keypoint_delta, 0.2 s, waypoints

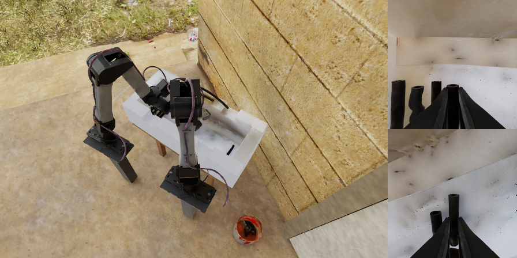R 0 993 611, 18 97 13, 56 0 -83, 9. L -132 991 731, 26 89 38, 81 1 -58, 12. Camera 1401, 0 85 52, 100 0 0

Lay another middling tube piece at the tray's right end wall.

R502502501505500486495500502 L499501500498499502506499497
